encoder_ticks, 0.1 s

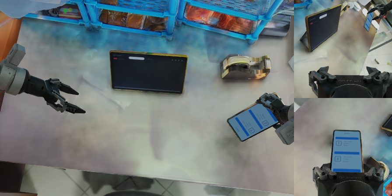R joints 46 10 -88 110 -5 14 -66, 431 -358 152, 24 15 -96, 70 66 28, 88. L joints -62 -24 126 -96 -92 30 56, 397 191 189, -6 -79 -61, -67 -43 61, 101. Camera 153 -28 1119, 29 3 -96, 11 -99 0
2570,2164,1046,3304,1993,2209,1299,88,1339,1773,3485,956,999,2393,2689,101

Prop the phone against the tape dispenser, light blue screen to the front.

2596,2155,1064,3360,1918,2222,1304,60,1339,1773,3485,956,999,2393,2689,102
